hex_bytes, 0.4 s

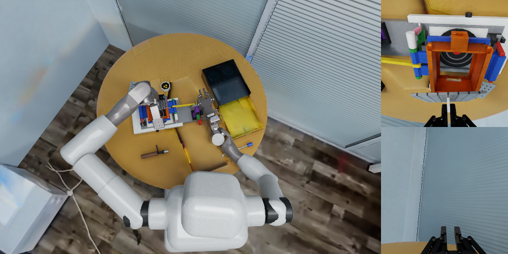R 59 1025 529, -33 -46 83, 94 -7 33, 13. L -167 1027 477, 0 95 31, -97 7 -24, 4. Camera 1227, 0 95 31, 100 0 0

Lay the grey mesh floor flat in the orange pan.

800800800800800800D1082587B84B7837DE8B8FFF
